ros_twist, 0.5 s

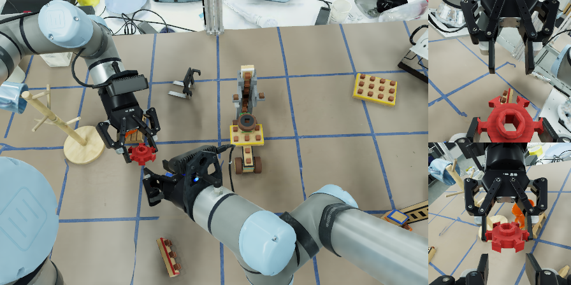R 373 126 250, 56 67 -49, 52 -74 -42, 43. L 422 174 218, -83 -32 -45, -52 74 43, 64. Camera 177 -20 802, 42 4 -91, -2 -100 -5

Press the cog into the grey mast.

right_twist: {linear: {x: 0.026, y: 0.020, z: -0.016}, angular: {x: 0.05, y: -0.06, z: -0.03}}
right_gripper: {position: 0.059}
left_twist: {linear: {x: 0.000, y: 0.000, z: 0.000}, angular: {x: 0.00, y: 0.00, z: 0.00}}
left_gripper: {position: 0.024}
